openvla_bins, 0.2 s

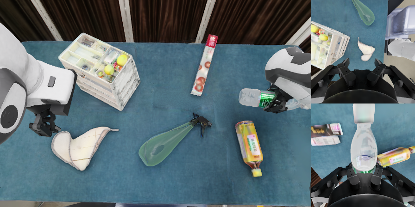R 417 -12 792, -13 35 93, -26 89 -37, 60. L -247 22 557, -2 36 93, -9 93 -36, 85. Camera 855, 1 -36 -93

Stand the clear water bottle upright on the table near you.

115 139 116 121 151 135 57 128 128 128 128 128 128 255
